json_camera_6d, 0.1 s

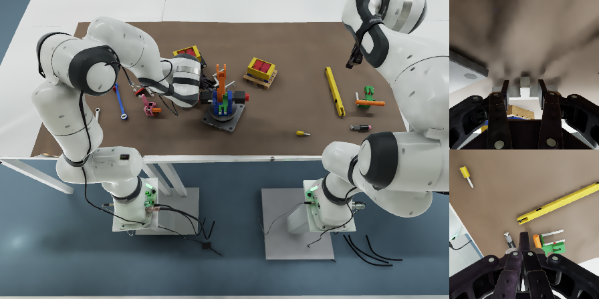R 448 -302 915, 1 42 91, 37 -85 39, 0. L -49 -297 1200, 59 -1 81, -51 -78 36, 38. Camera 982, -2 -42 -91
{"right": {"position": [0.448, -0.302, 0.915], "rotation": [-0.930, -0.329, 0.162, 0.367, -0.845, 0.389], "gripper": 0.000}, "left": {"position": [-0.049, -0.297, 1.200], "rotation": [-0.628, 0.626, 0.462, -0.514, -0.779, 0.359], "gripper": 0.038}}

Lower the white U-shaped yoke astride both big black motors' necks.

{"right": {"position": [0.447, -0.302, 0.915], "rotation": [-0.930, -0.329, 0.162, 0.367, -0.845, 0.389], "gripper": 0.000}, "left": {"position": [-0.049, -0.298, 1.204], "rotation": [-0.626, 0.630, 0.460, -0.516, -0.776, 0.363], "gripper": 0.038}}
